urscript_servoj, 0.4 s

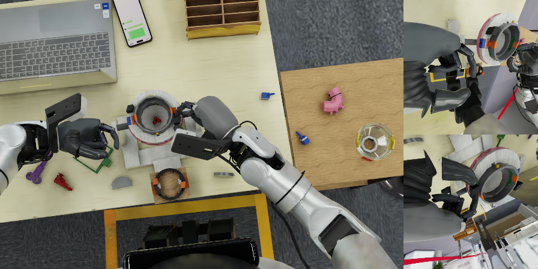R joints -20 -13 44 -86 28 2 10, 385 -16 207, 15 82 -55, 99 -13 8, 16, tips 65 99 110, 64 117 141, 46 91 76, 21 106 83, 1 113 79. L joints -46 26 -68 -55 48 -54 -3, 336 132 232, -72 -69 6, -51 59 63, 28, tips 59 -108 101, 56 -135 124, 32 -104 59, 13 -114 66, -8 -116 61. Camera 140 -43 1233, 20 -2 -98, -12 -99 0
servoj([-0.3474, -0.2300, 0.7604, -1.4954, 0.4900, 0.0433, 0.1690]) # right
rq_move(213) # right
set_thumb([0.065, 0.099, 0.110]) # right
set_index([0.064, 0.117, 0.141]) # right
set_middle([0.046, 0.091, 0.076]) # right
set_ring([0.021, 0.106, 0.083]) # right
set_little([0.001, 0.113, 0.079]) # right
servoj([-0.8032, 0.4609, -1.1798, -0.9682, 0.8358, -0.9409, -0.0473]) # left
rq_move(188) # left
set_thumb([0.059, -0.108, 0.101]) # left
set_index([0.056, -0.135, 0.124]) # left
set_middle([0.032, -0.104, 0.059]) # left
set_ring([0.013, -0.114, 0.066]) # left
set_little([-0.008, -0.116, 0.061]) # left

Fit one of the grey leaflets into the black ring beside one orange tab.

servoj([-0.3501, -0.2471, 0.7497, -1.5050, 0.4769, 0.0536, 0.1624]) # right
rq_move(208) # right
rq_move(180) # left
set_thumb([0.059, -0.109, 0.100]) # left
